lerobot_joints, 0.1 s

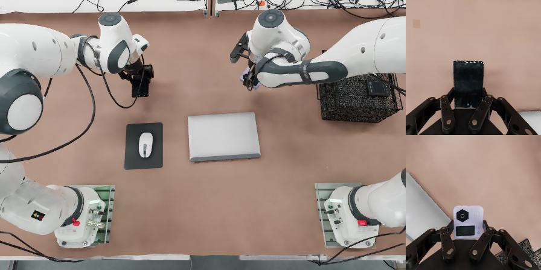R joints 17 22 22 -114 -19 135 -5, 503 -169 144, 8 -4 -100, 82 -57 9, 76. L joints -24 21 3 -124 -4 143 -22, 525 315 91, -1 -2 -100, 3 -100 2, 73. Camera -48 35 1022, 32 1 -95, -1 -100 -1
{"right_j1.pos": 16.8, "right_j2.pos": 21.8, "right_j3.pos": 21.9, "right_j4.pos": -113.8, "right_j5.pos": -19.4, "right_j6.pos": 135.0, "right_j7.pos": -5.4, "right_grip.pos": 87, "left_j1.pos": -24.2, "left_j2.pos": 20.6, "left_j3.pos": 3.2, "left_j4.pos": -123.7, "left_j5.pos": -4.5, "left_j6.pos": 143.3, "left_j7.pos": -21.6, "left_grip.pos": 83}

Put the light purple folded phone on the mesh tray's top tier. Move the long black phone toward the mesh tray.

{"right_j1.pos": 12.2, "right_j2.pos": 12.9, "right_j3.pos": 22.8, "right_j4.pos": -122.9, "right_j5.pos": -16.2, "right_j6.pos": 136.6, "right_j7.pos": -13.6, "right_grip.pos": 40, "left_j1.pos": -27.9, "left_j2.pos": 24.8, "left_j3.pos": 3.2, "left_j4.pos": -117.6, "left_j5.pos": -2.2, "left_j6.pos": 141.9, "left_j7.pos": -27.3, "left_grip.pos": 37}
